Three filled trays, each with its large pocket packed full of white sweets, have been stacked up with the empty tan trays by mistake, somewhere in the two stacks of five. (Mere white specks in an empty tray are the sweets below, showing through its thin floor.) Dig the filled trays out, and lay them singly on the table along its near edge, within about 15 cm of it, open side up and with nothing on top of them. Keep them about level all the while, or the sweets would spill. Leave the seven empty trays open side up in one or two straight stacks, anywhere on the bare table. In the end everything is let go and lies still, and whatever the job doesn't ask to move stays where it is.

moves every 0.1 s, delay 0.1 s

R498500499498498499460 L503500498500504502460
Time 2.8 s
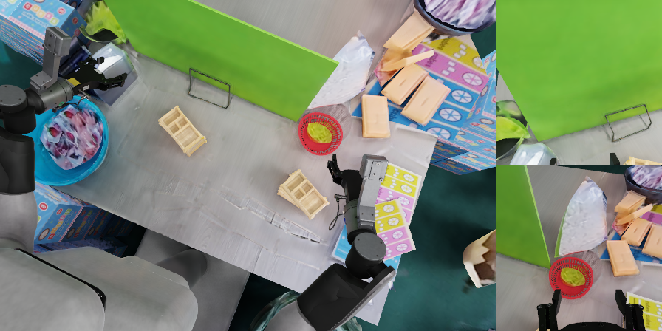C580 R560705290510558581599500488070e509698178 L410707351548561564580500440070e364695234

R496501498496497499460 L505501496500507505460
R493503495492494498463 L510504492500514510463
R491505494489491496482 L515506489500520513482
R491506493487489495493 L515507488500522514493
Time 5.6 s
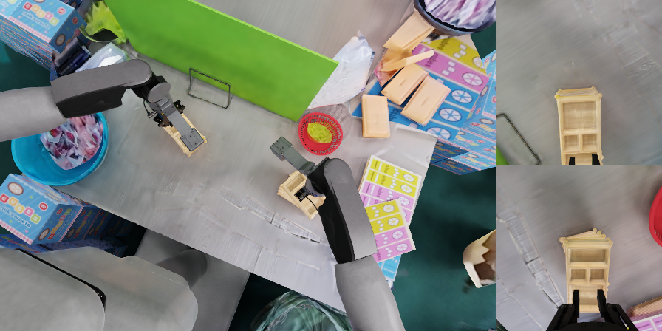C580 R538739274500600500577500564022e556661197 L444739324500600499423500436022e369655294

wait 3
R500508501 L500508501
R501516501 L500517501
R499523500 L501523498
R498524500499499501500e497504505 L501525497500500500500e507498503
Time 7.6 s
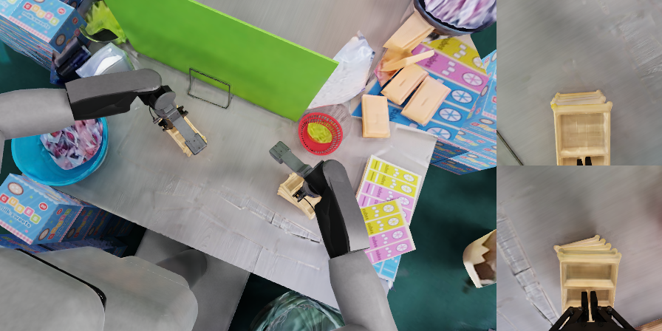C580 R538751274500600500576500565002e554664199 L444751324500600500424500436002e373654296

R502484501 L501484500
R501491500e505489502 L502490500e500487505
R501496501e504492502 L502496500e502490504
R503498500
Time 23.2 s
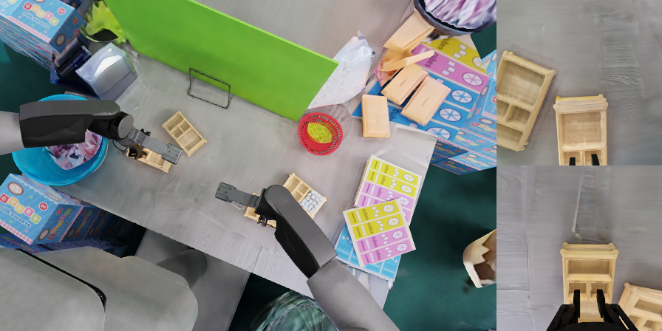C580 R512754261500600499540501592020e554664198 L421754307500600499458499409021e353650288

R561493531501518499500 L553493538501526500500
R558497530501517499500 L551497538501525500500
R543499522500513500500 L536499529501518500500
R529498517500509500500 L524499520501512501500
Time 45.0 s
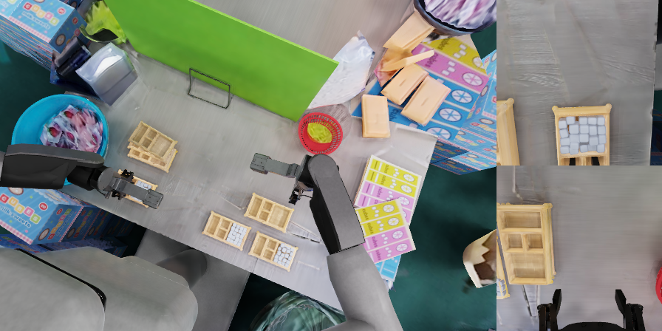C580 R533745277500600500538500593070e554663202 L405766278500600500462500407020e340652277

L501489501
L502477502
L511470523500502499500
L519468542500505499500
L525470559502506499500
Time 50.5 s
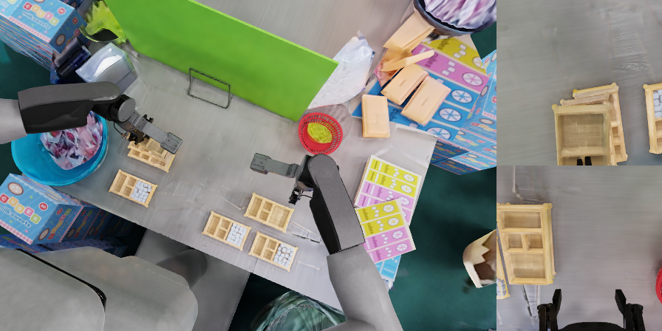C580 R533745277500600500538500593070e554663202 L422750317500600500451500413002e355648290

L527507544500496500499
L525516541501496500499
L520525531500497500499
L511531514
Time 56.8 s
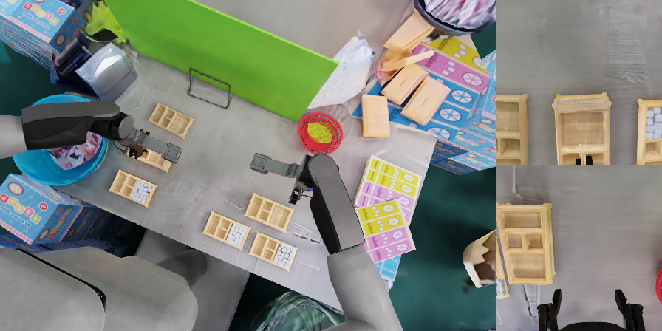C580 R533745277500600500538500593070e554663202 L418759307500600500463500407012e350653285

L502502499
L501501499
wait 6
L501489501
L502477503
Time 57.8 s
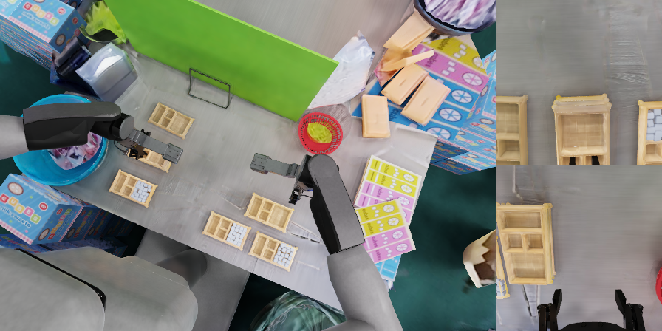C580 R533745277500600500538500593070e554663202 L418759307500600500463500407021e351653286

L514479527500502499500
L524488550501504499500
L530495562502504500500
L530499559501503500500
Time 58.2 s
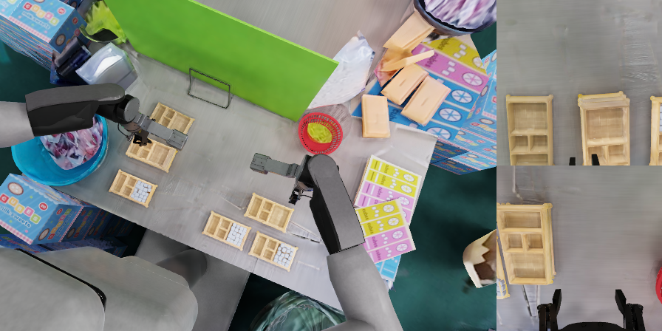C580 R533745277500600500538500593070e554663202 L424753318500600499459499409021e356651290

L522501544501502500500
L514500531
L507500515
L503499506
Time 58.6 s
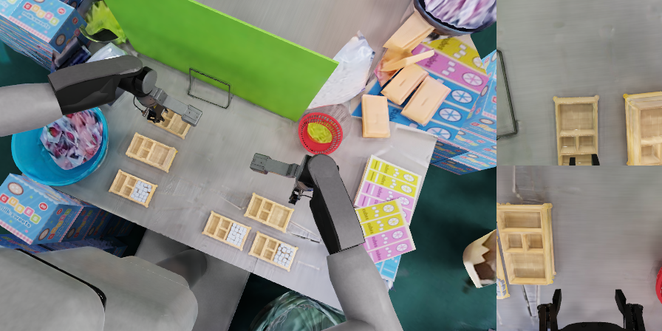C580 R533745277500600500538500593070e554663202 L432754333500600499457500410021e369653295

hold
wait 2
L499507502
L499516502
L498523501
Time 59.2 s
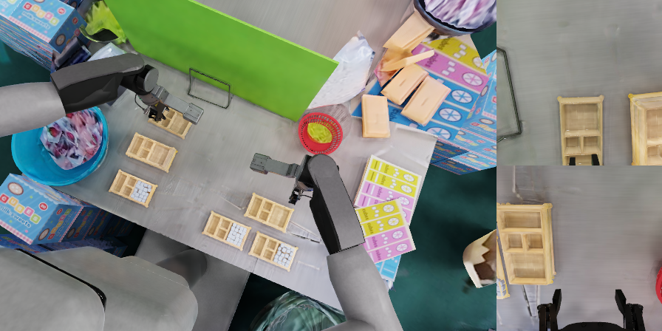C580 R533745277500600500538500593070e554663202 L433755335500600500457500410021e370653295

L498525500
L498522500
L498519499
L499514499
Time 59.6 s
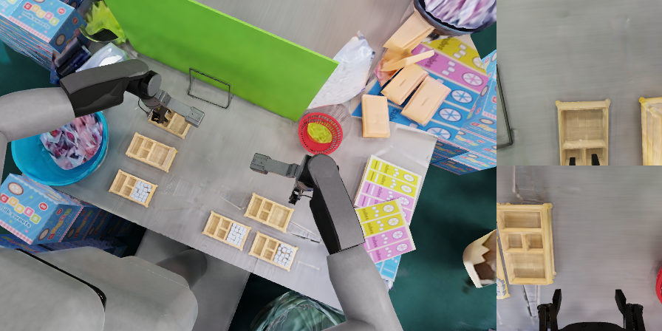C580 R533745277500600500538500593070e554663202 L432764335500600500457500410021e373657295

L499510498
L499505499500500500479
L499503500500500500479
L499501500500500500490
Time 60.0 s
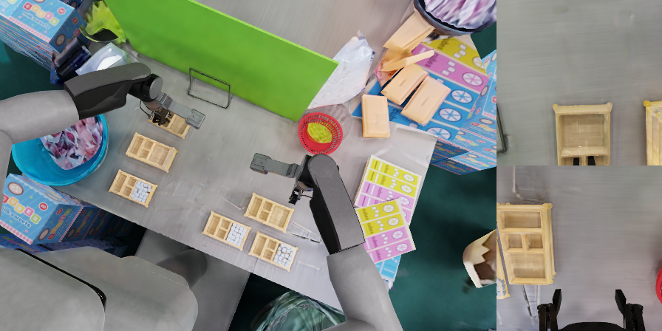C580 R533745277500600500538500593070e554663202 L432767335500600500457500410006e374659294

hold
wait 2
L500494500
L500486500
L499473501
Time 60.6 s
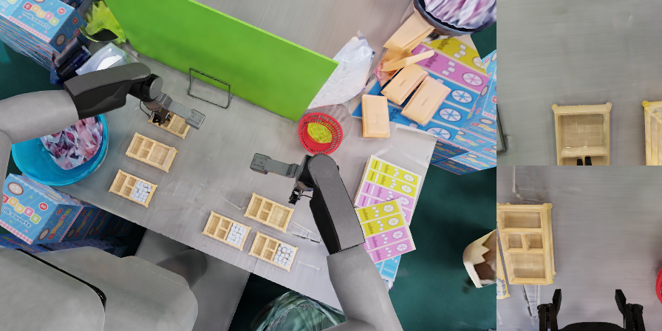C580 R533745277500600500538500593070e554663202 L432766335500600499457500410002e374658294

L499464502
L500468503
L501476503
L500488501
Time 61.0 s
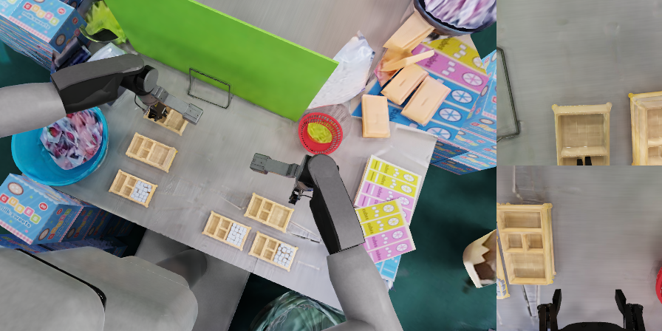C580 R533745277500600500538500593070e554663202 L432754334500600499457499410002e370653295

L500495502
L499498501
L499498501
L499499501
L499499501
L499499501
L499499501
L499499501
L499499501
hold
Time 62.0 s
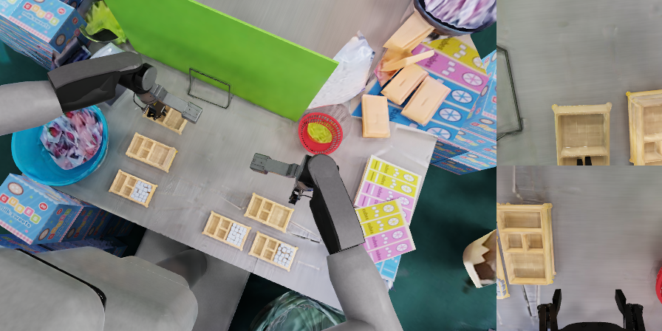C580 R533745277500600500538500593070e554663202 L432752335500600500457500410002e368652295

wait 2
L496499492
L491499482
L484501466500498500499
L478502454500497500499
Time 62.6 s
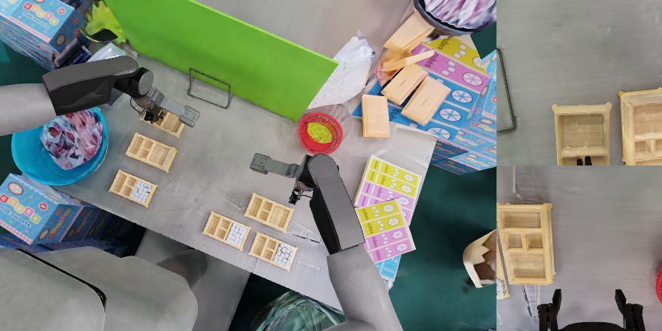C580 R533745277500600500538500593070e554663202 L430752330500600500458500409002e364651294

L478502451
L480501455499498500499
L484503464
L487506470
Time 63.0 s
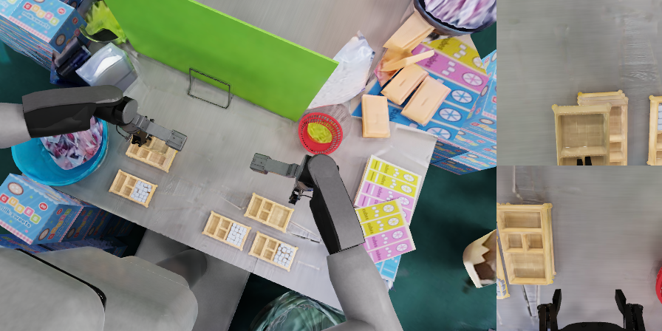C580 R533745277500600500538500593070e554663202 L422752313500600501461500408002e353651288

L492509482500499500499
L496512490
L498509495499500500520
L500505498499500500520
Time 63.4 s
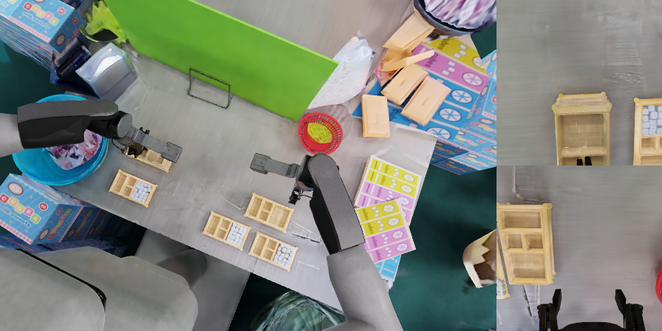C580 R533745277500600500538500593070e554663202 L419755307500600501462501407004e349651286

L501502499500500500515
L501502498
L501502498
L501501498
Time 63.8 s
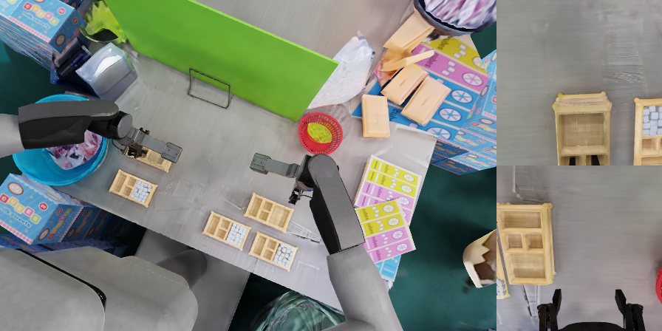C580 R533745277500600500538500593070e554663202 L419755307500600501462500407020e349652285

L501501499
L501501499
L501501499
L501501499
L501501499
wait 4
L500488501
L500476502
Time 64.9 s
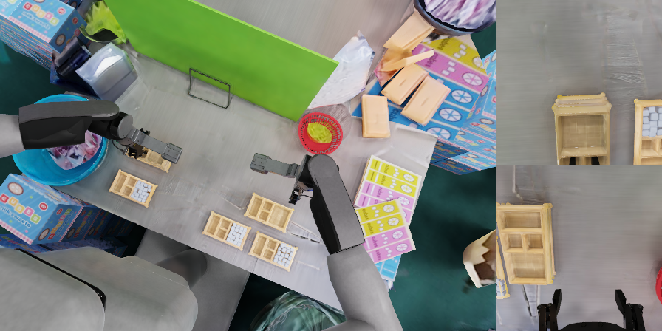C580 R533745277500600500538500593070e554663202 L419755307500600500462500408020e350651286

L504469525
L508468546
L509475547502499499540
L508484534502500499540
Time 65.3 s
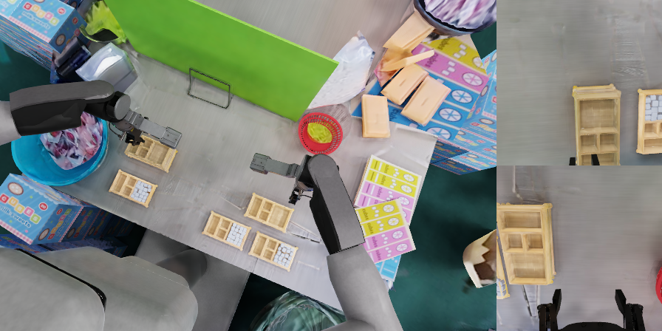C580 R533745277500600500538500593070e554663202 L420745316500600499462499408027e351647288

L504494516500500500537
L502497507500500500518
L501498501500500500508
L500498501
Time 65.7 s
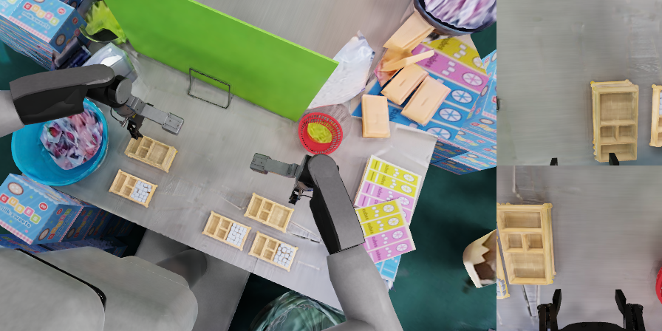C580 R533745277500600500538500593070e554663202 L422742322500600500462500408069e353646290

hold
hold
hold
hold
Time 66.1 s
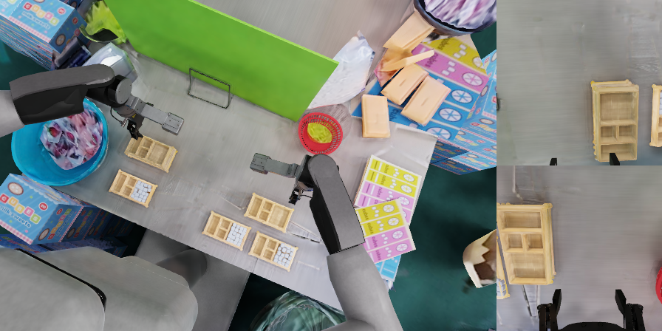C580 R533745277500600500538500593070e554663202 L422742322500600500462500408070e353646290

hold
hold
hold
hold
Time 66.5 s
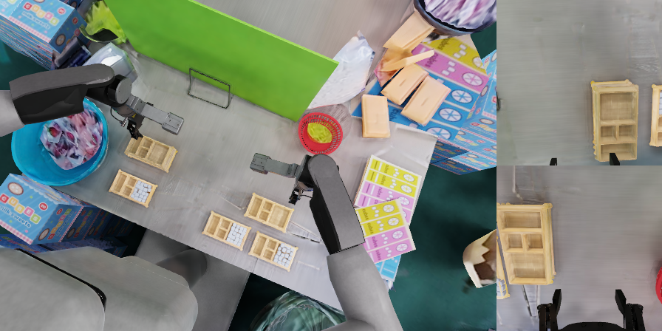C580 R533745277500600500538500593070e554663202 L422742322500600500462500408070e353646290

hold
hold
hold
hold
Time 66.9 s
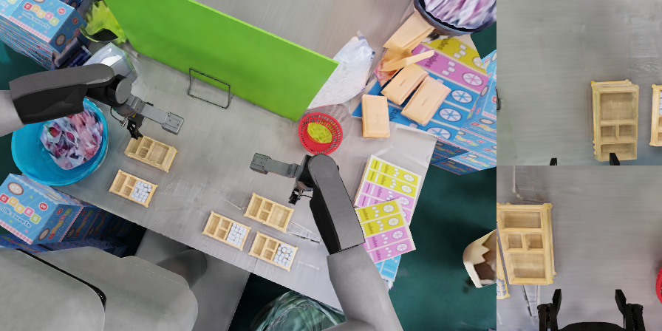C580 R533745277500600500538500593070e554663202 L422742323500600500462500408070e353646290

done
